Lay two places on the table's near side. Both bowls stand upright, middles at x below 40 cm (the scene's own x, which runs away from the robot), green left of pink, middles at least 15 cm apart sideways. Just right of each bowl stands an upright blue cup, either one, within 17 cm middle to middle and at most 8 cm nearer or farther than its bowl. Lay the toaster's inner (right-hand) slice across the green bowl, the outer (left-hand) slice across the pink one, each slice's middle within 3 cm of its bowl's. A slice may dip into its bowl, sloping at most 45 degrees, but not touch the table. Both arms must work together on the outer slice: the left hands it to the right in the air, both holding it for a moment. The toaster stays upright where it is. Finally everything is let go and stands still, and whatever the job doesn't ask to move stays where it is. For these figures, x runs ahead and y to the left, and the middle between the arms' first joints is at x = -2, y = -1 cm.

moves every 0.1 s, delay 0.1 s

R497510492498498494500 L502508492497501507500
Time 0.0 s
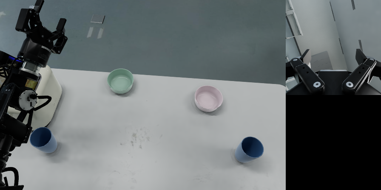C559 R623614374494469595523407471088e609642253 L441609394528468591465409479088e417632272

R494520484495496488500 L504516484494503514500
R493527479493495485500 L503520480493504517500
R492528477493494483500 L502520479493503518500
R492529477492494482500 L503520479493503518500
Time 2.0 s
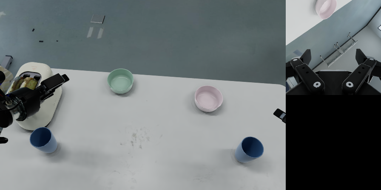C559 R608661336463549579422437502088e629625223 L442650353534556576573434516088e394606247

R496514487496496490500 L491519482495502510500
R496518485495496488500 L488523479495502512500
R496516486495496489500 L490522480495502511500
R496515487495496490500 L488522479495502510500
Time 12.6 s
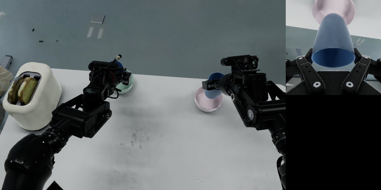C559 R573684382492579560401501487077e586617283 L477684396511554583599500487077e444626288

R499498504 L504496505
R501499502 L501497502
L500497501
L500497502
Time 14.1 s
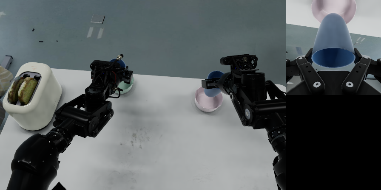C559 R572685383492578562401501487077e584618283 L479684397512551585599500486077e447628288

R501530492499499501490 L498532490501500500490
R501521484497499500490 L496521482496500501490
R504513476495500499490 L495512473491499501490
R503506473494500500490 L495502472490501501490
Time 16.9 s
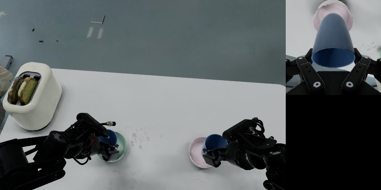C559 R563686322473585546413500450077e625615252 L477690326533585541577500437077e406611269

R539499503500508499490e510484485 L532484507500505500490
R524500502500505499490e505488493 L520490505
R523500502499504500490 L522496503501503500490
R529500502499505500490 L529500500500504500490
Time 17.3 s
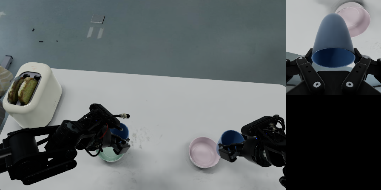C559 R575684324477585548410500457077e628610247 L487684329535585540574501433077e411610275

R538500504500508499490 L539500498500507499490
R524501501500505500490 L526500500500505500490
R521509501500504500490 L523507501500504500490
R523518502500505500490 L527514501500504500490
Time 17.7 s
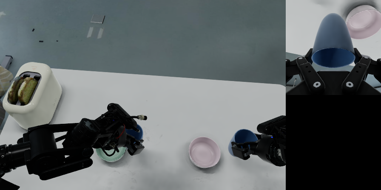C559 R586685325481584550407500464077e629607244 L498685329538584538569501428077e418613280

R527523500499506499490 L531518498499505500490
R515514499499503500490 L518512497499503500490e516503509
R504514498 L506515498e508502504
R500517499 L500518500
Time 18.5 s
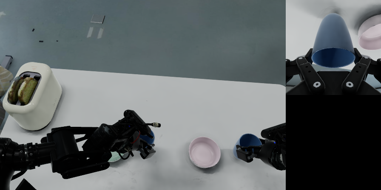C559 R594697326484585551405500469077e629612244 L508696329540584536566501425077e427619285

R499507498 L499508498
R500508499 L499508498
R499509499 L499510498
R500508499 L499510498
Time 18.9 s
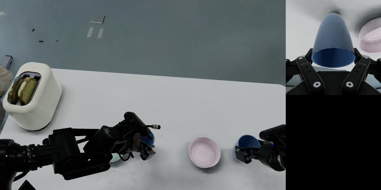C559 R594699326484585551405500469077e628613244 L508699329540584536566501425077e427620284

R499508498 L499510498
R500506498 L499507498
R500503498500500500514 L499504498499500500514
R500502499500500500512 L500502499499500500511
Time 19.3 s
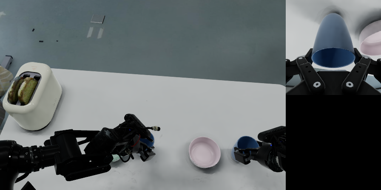C559 R594702326484585551405500469077e628614245 L508702329540584536566501425077e428621284

R499501499499500500509 L499502499500500500509
L499502499
L499502498
hold
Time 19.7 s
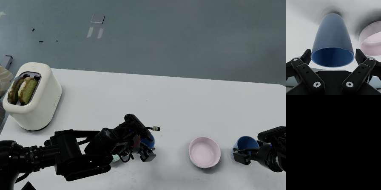C559 R594702326484585551405500469087e628614245 L508702329541584536566501424086e427621284

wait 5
R503486492 L495490496
R506473484 L491480492
R500463483500503504460 L485469492500499500500
R492460483500506509460 L480464491
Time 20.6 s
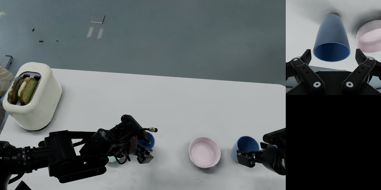C559 R594695321483585550405498470081e630610241 L505698325540585535566500425086e424619283

R485470491500506512469 L474468497501497500460
R483482498499507512488 L471474502501495501460
R485491499498505510500 L476482504501496501460
R486492501499505509500 L476484507501496500477
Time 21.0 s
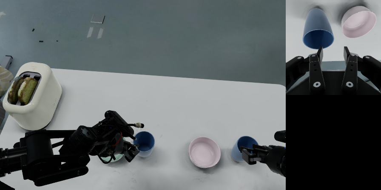C559 R588684318474582551404482479044e632604236 L494687324538585536569501428050e415611278

R483491501499507512500 L471485507500494500489
R485493501499506510500 L474487507500495500500
R485494500499505509500 L475486507500495500500
R482492501499506512500 L470485508501494501500
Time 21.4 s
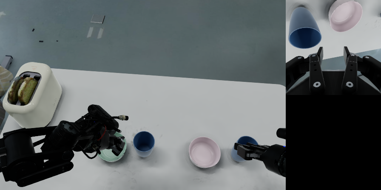C559 R583681319466578553406468488044e632604235 L484682326535586538574500433033e409606273

R484493500499505510500 L475486508501495501500
R485493500499506510500 L475487507500495500500
R482492501498507512500 L471485508500494500500
R485494500498505510500 L473486508501494500500
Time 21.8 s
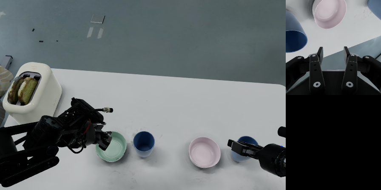C559 R576678320459573555412453498044e632605235 L473677328531586540578501438033e404602267

R485494501499505510500 L473486508501494500500
R483493501499507512500 L470486508500494500500
R485494500499505510500 L473487509500495501500
R484494500499505510500 L472487509501494501500
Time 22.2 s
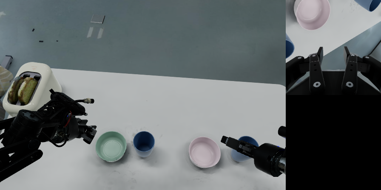C559 R570675321453567558420440506044e632606235 L461672330527586542583501444033e400598261

R482492501499507512500 L469486510502493500500
R484493499499505510500 L473489509502494500500
R485493500498505510500 L472490509502495500500
R483492501498507512500 L469490509502494499500e496489487
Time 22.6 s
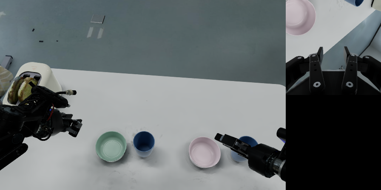C559 R564672321449561561431429514044e632608235 L451668333524586545587502451033e398595256

R485493500499505510500 L471491509502494500500e497490489
R484493499499505511500 L471491510503494500500
R482492501499507513500 L468492511504493499500
R484494500499505510500 L470495508503494499500
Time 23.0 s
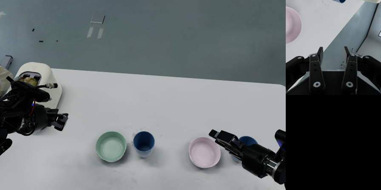C559 R558669322446553565445419521044e631611236 L439665337521584550591502458033e397592252

R484493500499505510500 L470498507503494499500
R482491501499507512500 L467498510504493499500
R483493499498505510500e497516499 L470499508504494499500
R483493500498505511500e496518499 L470501508505494498500
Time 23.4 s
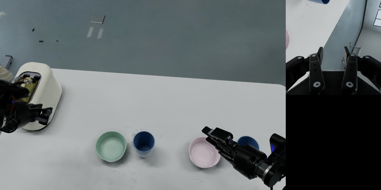C559 R552666323444546569460412526044e630616237 L427664341518581556594503466033e396591248

R482491501499507513500 L466503509506493498500
R484493500499505510500 L469503507504494499500
R483493500499505510500 L471504507504495499500
R483491501499506511500 L471503510506494498500
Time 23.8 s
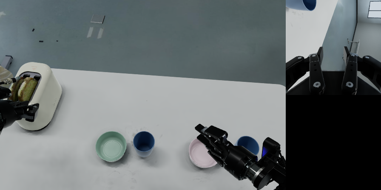C559 R546663324444539573476408530044e628622237 L416664344516576563596502474033e395591246

R483492499498505511500 L471505507505494498500
R490495500499503506500 L484503503503497499500
R492496500500503505500 L487502503502497500500
R492496500500503505500 L487501505503497499500
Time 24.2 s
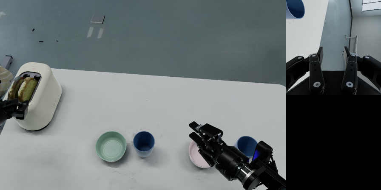C559 R540661324445533576489406533044e626628238 L407665347513571569598502480033e395592246

R491496499499502505500 L486502505502497499500
R492496500499502504500 L489503503501498499500
R494496500500502504500 L492502503502499499500
R495497499500501503500 L493502503502499499500
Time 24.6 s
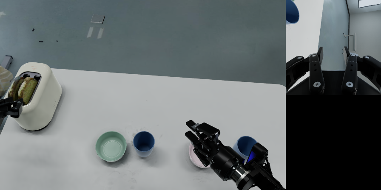C559 R538659324445530578496406534044e624631239 L402666349511569571599501483033e395593246

R496498499500502503500 L494502503501498499500
R495498500500502503500 L494501503
R494498499500501503500 L494501503502499500500
R497498499 L496501502
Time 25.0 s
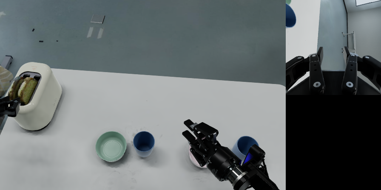C559 R536658325446528579501406534044e623634239 L399666350510568573599501485033e395593246

L499502500
hold
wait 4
L502508509
L504515516
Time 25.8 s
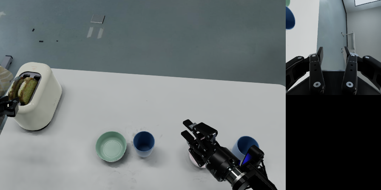C559 R535658324446527579502406534044e622634239 L398667351510567574599501486033e395594247

L504513512
L502510510500500499500
L501510511
L502511511
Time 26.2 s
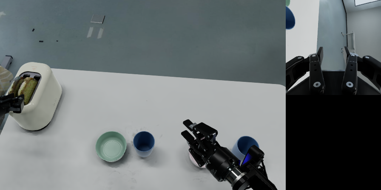C559 R535658324446527579502406534044e622634239 L399671356511566574599500486033e396598252

L502507506
L501505505
L500505505
L501506506
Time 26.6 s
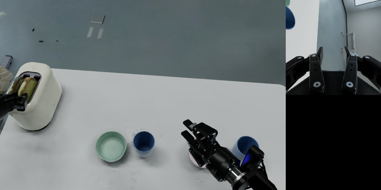C559 R535658324446527579502406534044e622634239 L400674359511566574599500486033e397600256

L501506506
L501505505
L501505505
L501504503
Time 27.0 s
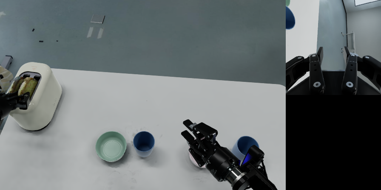C559 R535658324446527579502406534044e622634239 L400676361511566574599500486033e398602258

L500502501499500500473
L499500500500500500473
L500499501500500500484
L501500500500500500495
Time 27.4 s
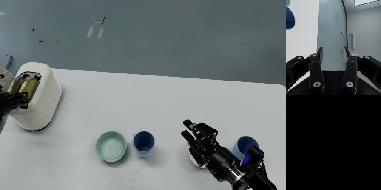C559 R535658324446527579502406534044e622634239 L400677361511567574599500486012e399603259

L501500500500500500495
L501500500500500500495
L500500500
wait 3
L500484500
L499468500
L502454501501500499490
L504451501501499497490
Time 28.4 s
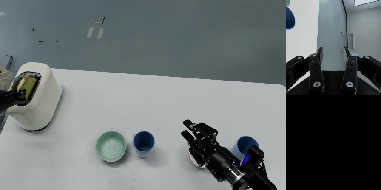C559 R535658324446527579502406534044e622634239 L400670361511568573599499486012e398599257

L516464497500496491490
L526479494498493485490
L531494490497494483490
L530497491497493484490
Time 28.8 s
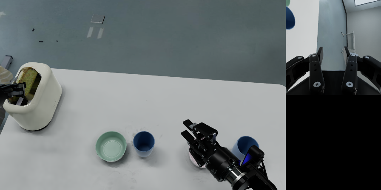C559 R535658324446527579502406534044e622634239 L408658359517567572598483493012e397595252

L529500490496493484490
L530500490497494484490
L529502489497493484490
L529505487496493484490
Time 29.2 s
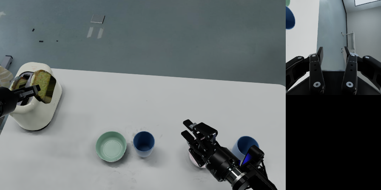C559 R535658324446527579502406534044e622634239 L421658355526566571591459505012e396594250

L530508485496493483490
L529511484496493483490
L528515482496494484490
L527518481496494485490
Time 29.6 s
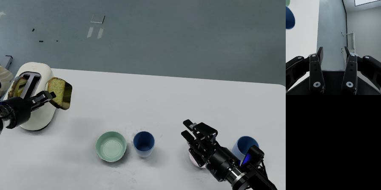C559 R535658324446527579502406534044e622634239 L434661350535562571577438516012e395594248

L517514486497496491490
L517515486497496491490
L522517485497494487490
L521518484497496489490
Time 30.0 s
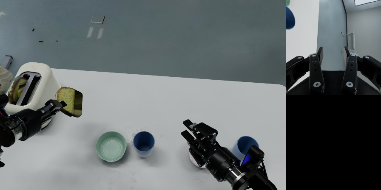C559 R535658324446527579502406534044e622634239 L441665345538558571566428523012e395596248

L519519483497497490490
L521522482497496488490
L520523481497496489490
L520523481497496489490
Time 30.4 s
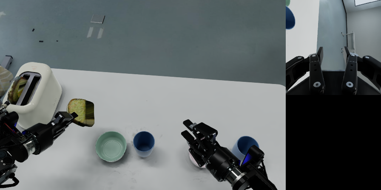C559 R535658324446527579502406534044e622634239 L450673338544553572549419530012e395600249

L521524480496495488490
L521525480496496489490
L521525480497496489490
L521525480497495488490
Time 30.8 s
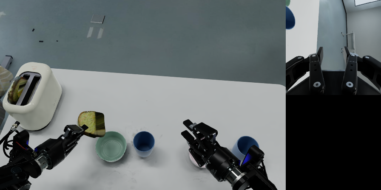C559 R535658324446527579502406534044e622634239 L458682331547549573534413536012e396607251

L520525480496496489490
L511517487497498494490
L508513490498498495490e502517495
L508511492499497494490e502519494
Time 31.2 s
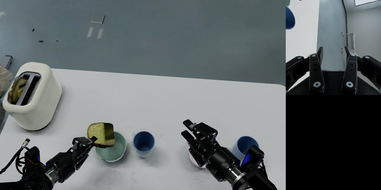C559 R535658324446527579502406534044e622634239 L465689325550545574520411541012e397615252

L509512491499497495490
L507511493499498496490
L506508494499498496490
L504506495499499497490
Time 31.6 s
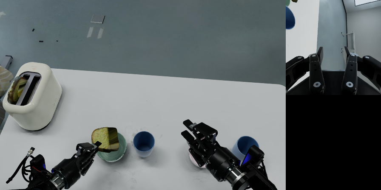C559 R535658324446527579502406534044e622634239 L468693321551543575513410543012e398621251

L504505496500499498490
L503506497500499498490e501511492
L504506496499499498490e501512490
L502506496499498498490
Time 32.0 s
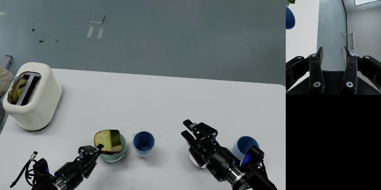C559 R535658324446527579502406534044e622634239 L470695320551541575509410543012e399624249

L502504497
hold
hold
hold
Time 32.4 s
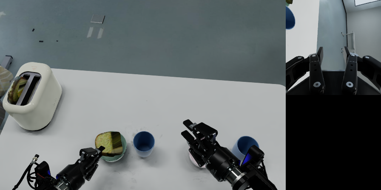C559 R535658324446527579502406534044e622634239 L471696319551541575507411544012e399626248

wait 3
L500502502493498500490
L501503504486496501490
L502500507485495501490
L503499507486495500490
L503502506485495501490
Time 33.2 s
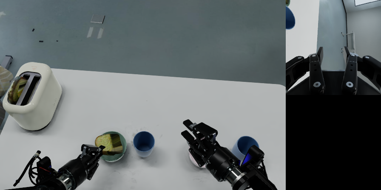C559 R535658324446527579502406534044e622634239 L470699320546556569505421561012e399624251

L503505507485495501490
L504501506492498500490
L503501504
L500506501
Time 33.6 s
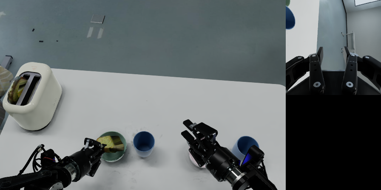C559 R535658324446527579502406534044e622634239 L471701322541567562502432573012e400623254

L500508499499500500490
L500509498
L501508499498499500490
L501507499
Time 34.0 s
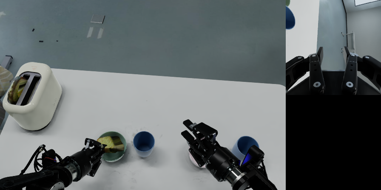C559 R535658324446527579502406534044e622634239 L471704322541568561502432573012e401625255

L501504499499500500536
L500502499500500500536
L500501499500500500528
L500502498499500500509
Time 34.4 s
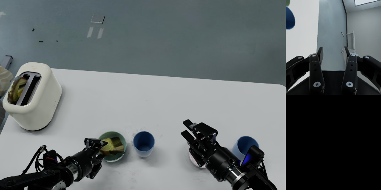C559 R535658324446527579502406534044e622634239 L471705322541568561502433574039e401626255

L500501499
hold
hold
hold
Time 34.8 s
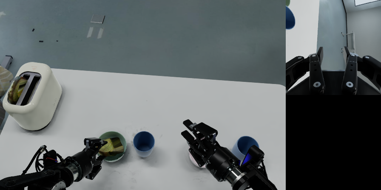C559 R535658324446527579502406534044e622634239 L471705322541568561502433574047e401625254

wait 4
L494490490
L487480481
L478472482500503503506
L473469487501506506505
L469469501502509511500
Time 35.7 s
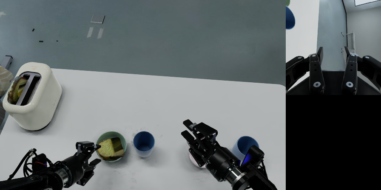C559 R535658324446527579502406534044e622634239 L466697316541570559506434575050e397616250

L468472510501512514500
L469472517502513514500
L468473519502512515500
L468474518502512515500
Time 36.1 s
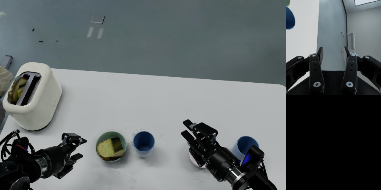C559 R535658324446527579502406534044e622634239 L454687318537577551531438572051e394602247

L469473518502512514500
L468474518502512514500
L469474518502512515500
L469475518502512515500
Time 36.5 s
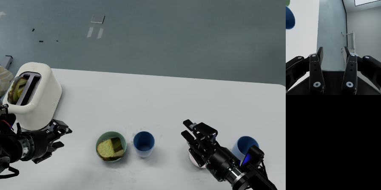C559 R535658324446527579502406534044e622634239 L441678323530584545556446563051e394596245

L470475518503513514500
L469478518503512514500
L469480518503512514500
L483487512502507508500
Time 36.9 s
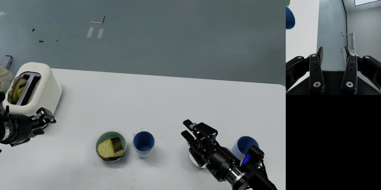C559 R535658324446527579502406534044e622634239 L429670329520588543577459549051e395594246

L483489512503507508500
L476489513503511511500
L470487518505512513500
L471489519505513513500e502495505
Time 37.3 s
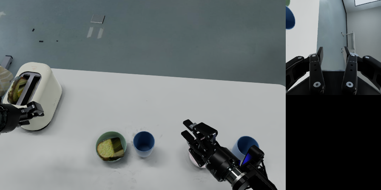C559 R535658324446527579502406534044e622634239 L419665335512589544588470536051e395594247

L472493518506513512500e502495505
L472494519507512512500
L473499517507512511500
L473503516507512511500
